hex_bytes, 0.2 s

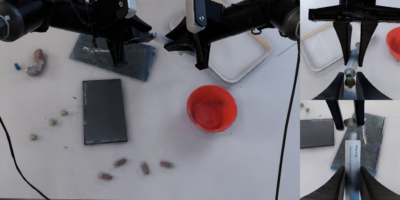R 83 591 402, -77 63 4, 2 -4 100, 16. L 24 555 396, 81 56 20, 13 15 -98, 15. Camera 704, 6 91 40, 100 -6 0

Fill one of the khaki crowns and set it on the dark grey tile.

800800800800800800FFF7F87FA7FF800800800FFF
